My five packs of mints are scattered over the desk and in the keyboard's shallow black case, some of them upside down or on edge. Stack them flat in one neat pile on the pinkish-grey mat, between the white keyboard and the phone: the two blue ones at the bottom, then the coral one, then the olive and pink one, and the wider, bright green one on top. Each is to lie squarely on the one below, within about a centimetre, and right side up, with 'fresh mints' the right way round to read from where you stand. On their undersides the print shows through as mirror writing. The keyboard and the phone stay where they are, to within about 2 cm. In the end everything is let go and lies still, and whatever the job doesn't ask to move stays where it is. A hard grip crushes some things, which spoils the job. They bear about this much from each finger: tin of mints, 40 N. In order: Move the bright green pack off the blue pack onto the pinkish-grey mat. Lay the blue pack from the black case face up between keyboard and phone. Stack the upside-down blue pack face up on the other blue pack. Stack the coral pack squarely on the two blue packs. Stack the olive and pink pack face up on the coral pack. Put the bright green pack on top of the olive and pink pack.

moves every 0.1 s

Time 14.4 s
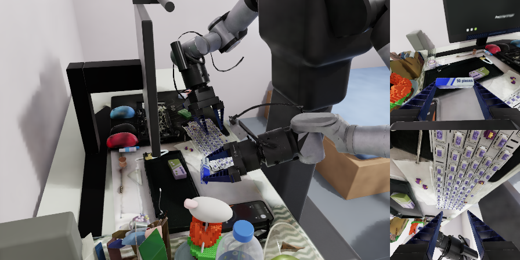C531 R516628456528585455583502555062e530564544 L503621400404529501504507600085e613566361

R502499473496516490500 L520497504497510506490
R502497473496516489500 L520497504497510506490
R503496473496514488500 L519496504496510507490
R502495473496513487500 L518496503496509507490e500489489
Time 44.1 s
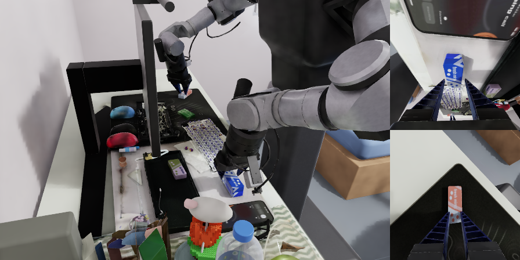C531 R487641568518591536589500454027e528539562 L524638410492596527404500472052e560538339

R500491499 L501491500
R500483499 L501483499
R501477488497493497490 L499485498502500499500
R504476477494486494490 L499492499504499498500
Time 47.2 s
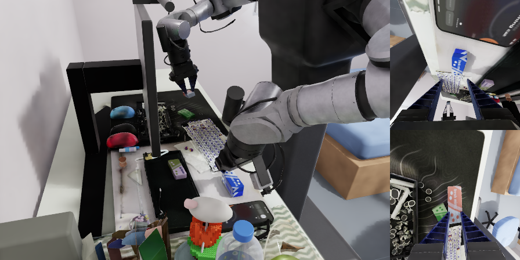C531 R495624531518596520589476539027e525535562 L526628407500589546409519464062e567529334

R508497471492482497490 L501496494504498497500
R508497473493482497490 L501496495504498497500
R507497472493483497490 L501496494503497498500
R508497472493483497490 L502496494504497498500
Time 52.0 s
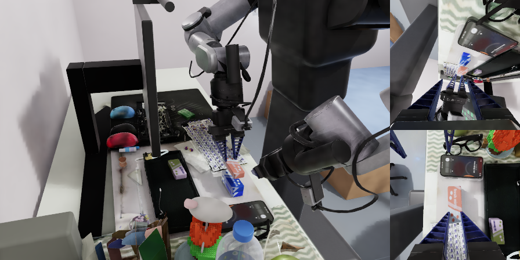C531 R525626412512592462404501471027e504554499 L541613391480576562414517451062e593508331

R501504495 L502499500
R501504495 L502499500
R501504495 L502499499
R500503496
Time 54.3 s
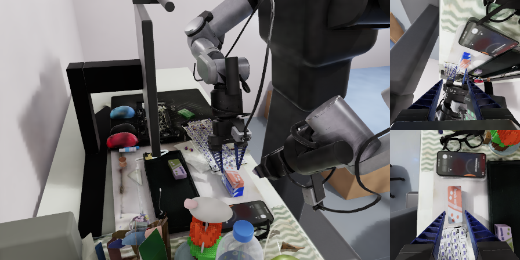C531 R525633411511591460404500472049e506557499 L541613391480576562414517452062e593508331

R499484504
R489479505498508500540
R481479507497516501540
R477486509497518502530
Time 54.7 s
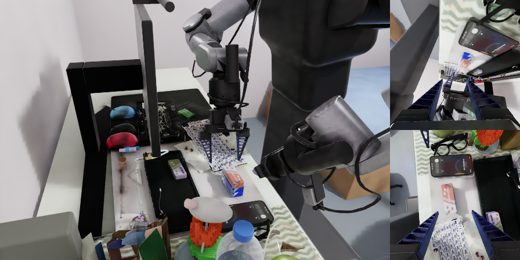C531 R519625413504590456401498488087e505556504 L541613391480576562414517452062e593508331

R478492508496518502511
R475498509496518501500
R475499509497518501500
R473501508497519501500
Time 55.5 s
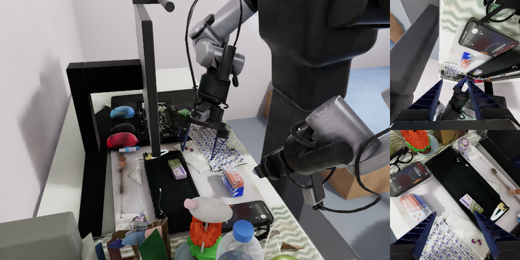C531 R498626421473584454409494542093e512563514 L541613391480576562414517452062e593508331

R481506506497519501500
R486505504497518501500
R489504504497518501500
R491504504497519501500
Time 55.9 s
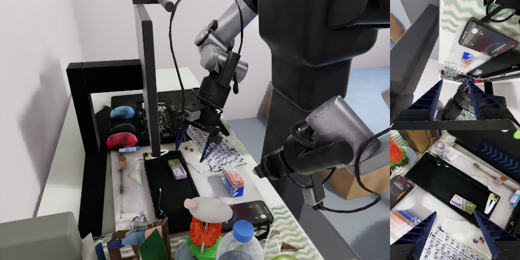C531 R492628422459581459425495566093e517568513 L541613391480576562414517452062e593508331

R491505503497519501500
R492506503497518501500
R491506503497518501500
R491506503497518501500
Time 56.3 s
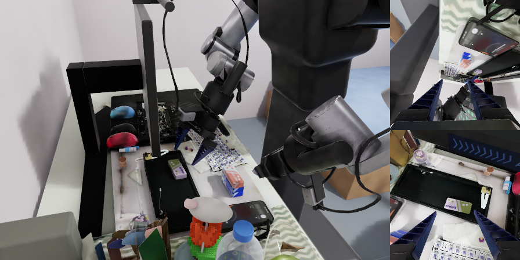C531 R489629423447578468445498584093e523572509 L541613391480576562414517452062e593508331

R492506503497517501500
R496505502498511501500
R497505501500506500500
R497505501500505500500
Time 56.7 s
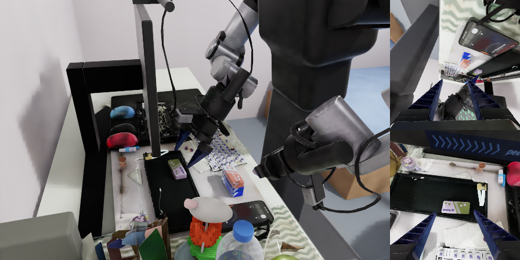C531 R487631424442577474458499591093e526575505 L541613391480576562414517452062e593508331

R496505501499505500500
R496506502499505500500
R496505501499505500500
R498503500e495497497
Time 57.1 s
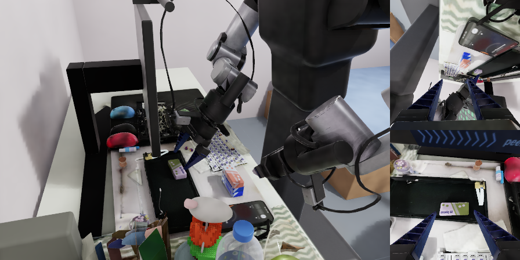C531 R486633424440577477465501594093e528575503 L541613391480576562414517452062e593508331

Re493496498
R498499500
hold
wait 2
R497508500501499501500
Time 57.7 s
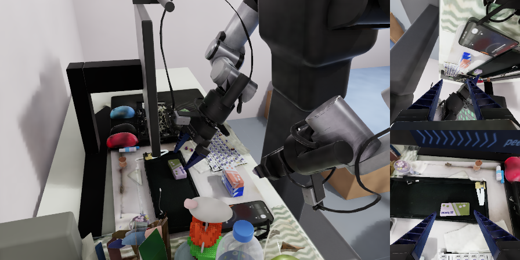C531 R486634424440577477465501594093e526574503 L541613391480576562414517452062e593508331

R496515499
R496518498
R497517496
R498511498500500499460
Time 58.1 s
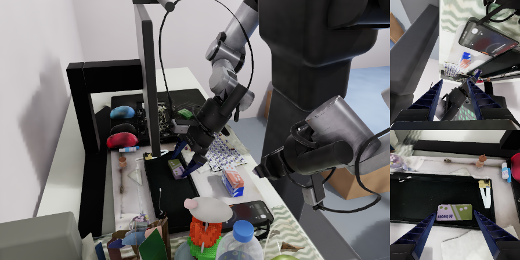C531 R484640423440576477464500593088e527574502 L541613391480576562414517452062e593508331

R500504499500500499460e496498499
R501500499500500500460
R501501500500499500460
R500501501500500500460
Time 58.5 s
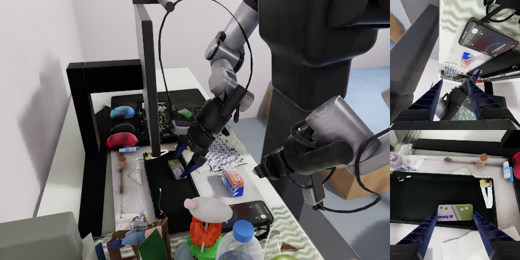C531 R484640423440577477464500593083e526574502 L541613391480576562414517452062e592508331

R502492501 L495498504500502497500
R504484502 L490496508500503493500
R507479501494499495490 L484493511500504493500
R508478501489499490490 L484492511500504493500
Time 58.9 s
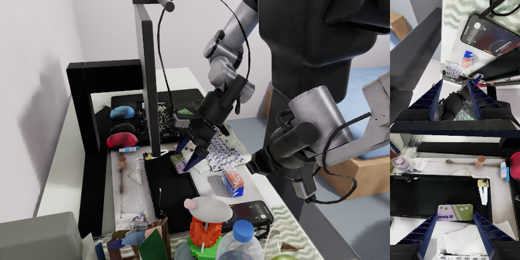C531 R486635424444578473464506593083e525573506 L538611394490577562415526455062e589511330

R509478503487499487490 L481491512501503493500
R511477502487499487490 L479490512502502492500
R510477503487500487490 L478490513503501494500
R512477502486500487490 L477489514504499496500
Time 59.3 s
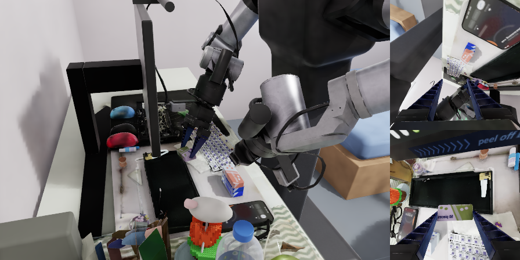C531 R492626425461581457466531589083e524571519 L531607399500576565417537457062e582517330

R511478503487501487490 L478490515505496499500
R512479503487501487490 L479490514506494501500
R511479503487501487490 L484492513506494502500
R512480504487502487490 L486494511506494503500
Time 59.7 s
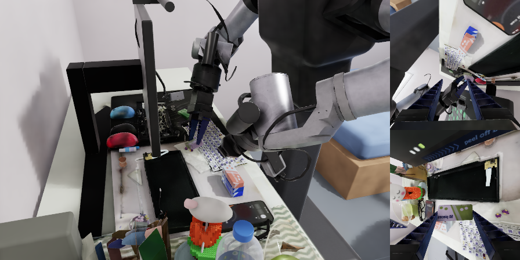C531 R498618427476578442476553581083e525569530 L523604405494570571421540454062e580520331

R512481502487503487490 L490495510506494503500
R514483502487503487490 L492496509506494504500
R513484501487503488490 L495497508506494504500
R514485500487503488490 L497498506506494504500
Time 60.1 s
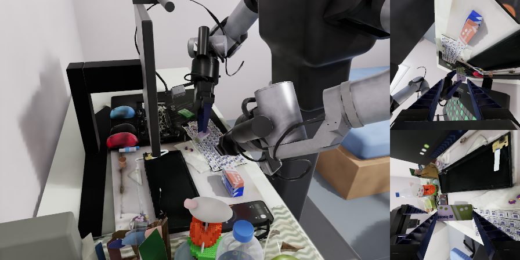C531 R504611427488569428490571570083e530568538 L520602408483563576423539450062e583522331

R510489499487504488490 L498499505506494504500
R507493499487505488490 L498499505507494504500
R503497500487505488490 L498499505507494504500
R502498500487505488490 L497499503506493504500
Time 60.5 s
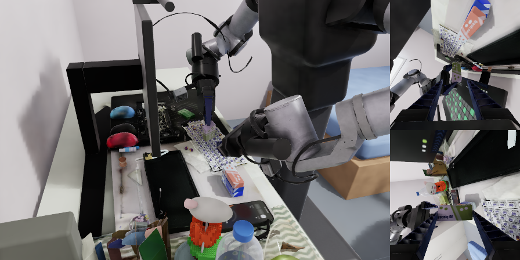C531 R508608425495554416507584554083e537568544 L519601409473554579425539447062e588526331

R500499501487506488490e519504506 L497499503505494504500
R500499500487506488490e521507502 L498499504506494505500
R499499499487506488490 L497498505506494505500e517518506
R499499499487506488490 L497500503506494504500
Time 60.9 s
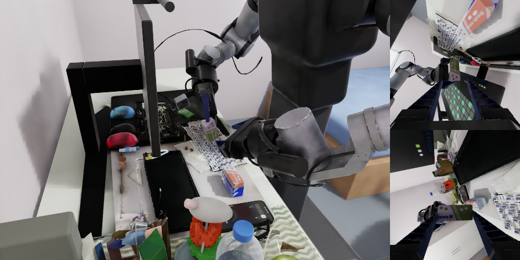C531 R509606425496537407525591535083e545570544 L518601411463546581426539444062e594531332

R500500499486507488490 L495499504503496503500
R500500499486507489490 L495500507
R500501499487506489490 L494498510
R499500499486506489490 L494498510
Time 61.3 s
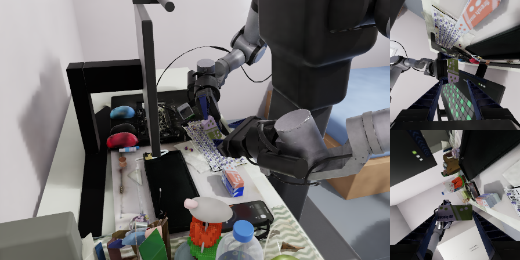C531 R510605424493516402540591512083e555575539 L516601413460544580428539443062e595534333

R499500499487506490490 L495498509
R499501500490505491490 L496499509
R499500500491504493490 L497499508
R499499499491504494490 L497500507
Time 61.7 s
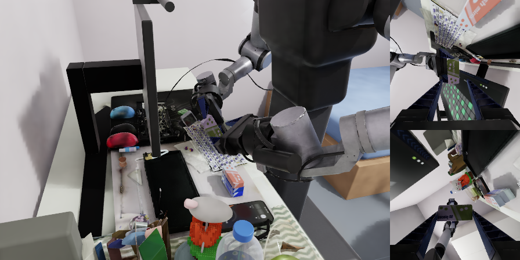C531 R510604423488501401550586495083e562579531 L514601416460544581427539443062e593535333

R500499498492504494490 L497500507
R500499498492503494490 L497500507
R500500499493502495490 L498500506
R499501500497502498490 L499500504
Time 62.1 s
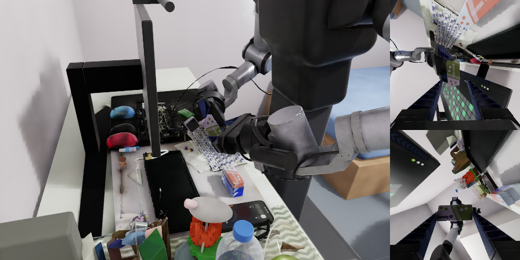C531 R511604422485492402556582485083e564581526 L513601417460544581427539443062e592536334

R498501501 L499499502
R498500501 L499499502
hold
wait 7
L498503506
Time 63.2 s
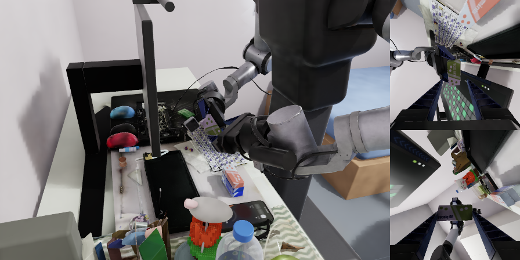C531 R510604422484492402555582484083e565581526 L513601418460544581427539443062e591537334

L496505512499498499500
L494507514499499499487
L494507514499500500487
L495505507499500500460
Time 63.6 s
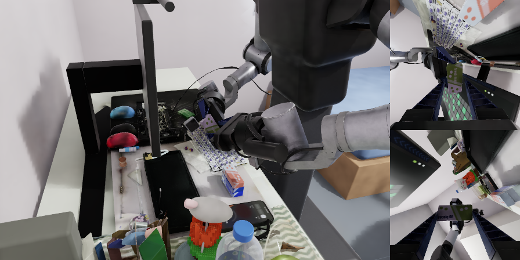C531 R510604422484492402555582484083e565581526 L511604424459545579428538442044e588539334

Re496499505 L499501502500500500460
Re496499505 L500500499500500500463
L501501499500500500470
L501501499500500500470
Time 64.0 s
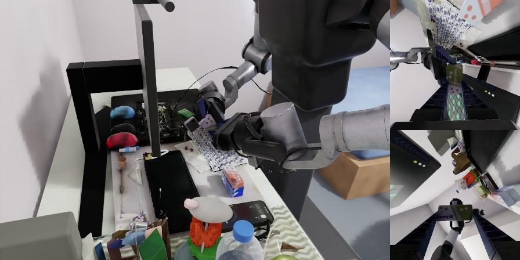C531 R510604422483491402555582483083e564580527 L511604424459545579428538442030e587540335

L501500499500500500470
R500500500500499500515
R500500500500500500515
R501500500500500500512
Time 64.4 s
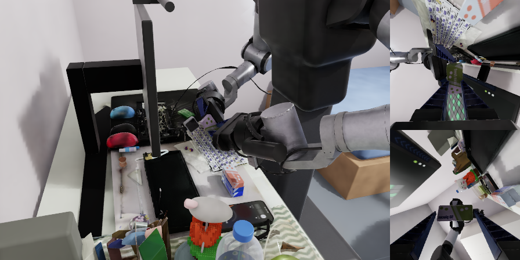C531 R510604422484492402555582484096e564580527 L511604424459545579428538441030e587540335

hold
hold
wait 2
R502501508 L500499492
R503502517 L501497483
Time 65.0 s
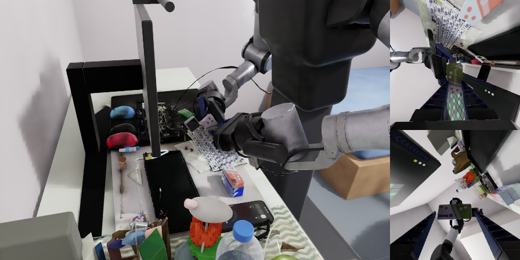C531 R511604424484491402555582484096e564580528 L511603422460545580428538442030e588539334

R501506528501500499474 L502501482498503499490
R500508533501500499474 L504504487497507498490
R500509533501500500486 L503504489497508499490
R499512533508500498500 L506509490496509499490
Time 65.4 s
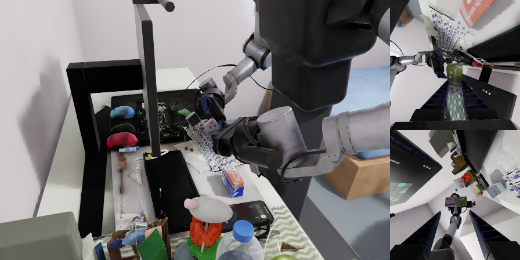C531 R512607437484495401557581487071e566577535 L513605417469548582423538448030e586536333

R497513534514500496500 L509513492496511499490
R497507523510500498500 L506509495497507499490
R497506522510499498500 L506510496496506500490
R496510530515499496500 L510513495495509500490
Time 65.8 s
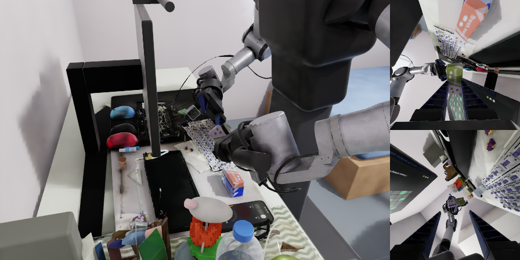C531 R511612448485513402562579501071e566571546 L517609415479553582417536456030e583536333

R496508524511499498500 L506510495496507499490
R496506522510499498500 L504508497495507500490
R494509529514499496500 L507510497493508501490
R495507523511499498500 L504507497495506500490
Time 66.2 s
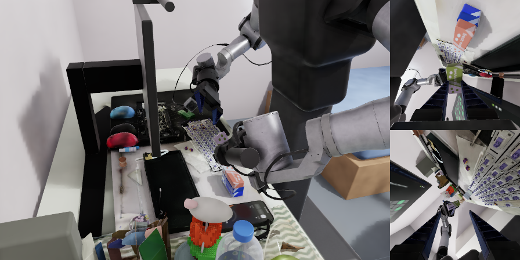C531 R509615459488531406566574516071e562562556 L520613413488559580413532463030e579535333

R494506522511499498500 L503505498494506500490
R493509530515499496500 L503506497491507501490
R494506523511499498500e493484512 L502502499494505501490
R494505521510499498500e492486510 L501502499494504501490
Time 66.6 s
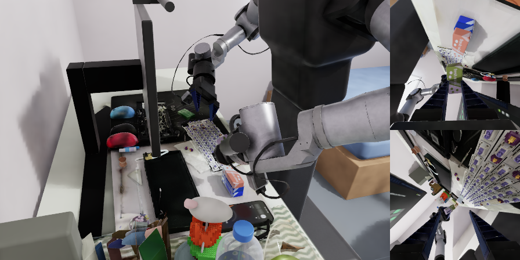C531 R507618469491547412569566528071e558554563 L521615412494567574410528467030e576533333

R492507528514499496500 L503505497490505501490
R491506522511499498500 L501502499493504501490
R492504520510499498500 L501501500493503501490
R492508529515499496500 L503505498490504501490
